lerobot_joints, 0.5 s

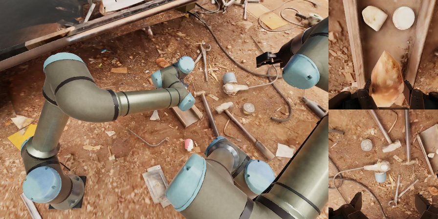R joints 45 -127 112 -95 -71 -40, 369 -460 426, 46 0 -89, 2 100 1, 88. L joints 30 -51 80 -120 -65 -89, 569 -92 73, 36 21 -91, -51 86 0, 55. Camera -126 -39 936, 52 -2 -86, -3 -100 0
{"right_j1.pos": 44.5, "right_j2.pos": -127.3, "right_j3.pos": 111.6, "right_j4.pos": -95.2, "right_j5.pos": -71.3, "right_j6.pos": -39.6, "right_grip.pos": 100, "left_j1.pos": 29.8, "left_j2.pos": -50.6, "left_j3.pos": 80.0, "left_j4.pos": -120.3, "left_j5.pos": -65.2, "left_j6.pos": -89.5, "left_grip.pos": 63}

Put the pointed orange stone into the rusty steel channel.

{"right_j1.pos": 44.5, "right_j2.pos": -127.3, "right_j3.pos": 111.6, "right_j4.pos": -95.2, "right_j5.pos": -71.3, "right_j6.pos": -39.6, "right_grip.pos": 100, "left_j1.pos": 29.8, "left_j2.pos": -49.3, "left_j3.pos": 80.8, "left_j4.pos": -122.2, "left_j5.pos": -65.1, "left_j6.pos": -89.5, "left_grip.pos": 17}
